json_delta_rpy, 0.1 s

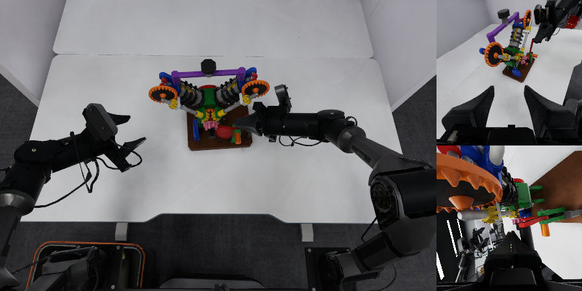R 349 -62 176, 23 88 -41, -11 -39 -91, 0. L 295 201 229, 58 -58 -57, -78 -60 -19, 59. Camera -1 3 849, 39 -1 -92, 1 -100 2

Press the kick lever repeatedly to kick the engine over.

{"left": {"position": {"x": -1.1, "y": 3.6, "z": 0.7}, "rotation": {"roll": -1.2, "pitch": 0.3, "yaw": 1.3}, "grip": 0.60}}
